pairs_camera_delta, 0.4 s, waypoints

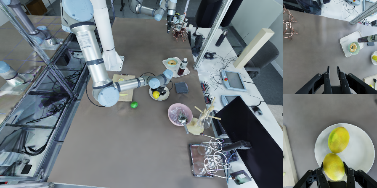R 141 1 1177, -21 50 84, 91 40 -1, 66. L 319 -740 1443, -3 78 62, -6 62 -78, 30. Camera 1001, 1 -57 -82

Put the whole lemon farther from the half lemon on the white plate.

R: position x=+1 y=-14 z=-28 rotation rx=-0.9 ry=+3.1 rz=+1.4 grip=+22 | L: position x=+0 y=+0 z=+0 grip=+1
